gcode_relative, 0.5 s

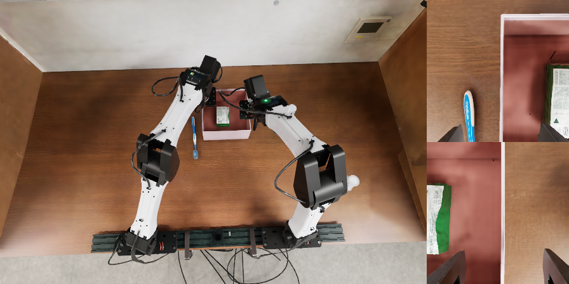R 462 -140 124, 45 0 -90, 1 -100 1, 48. L 501 47 132, 32 2 -95, 0 -100 -2, 48. Camera 33 17 911, 36 -1 -93, -4 -100 0

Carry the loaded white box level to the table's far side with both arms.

T1 G91 G1 X-0.2 Y-0.5 Z0.6 A-0.2 B-0.3 C-0.1 S47.5
T2 G91 G1 X0.6 Y0.1 Z-0.2 A0.2 B0.1 C0.1 S47.8
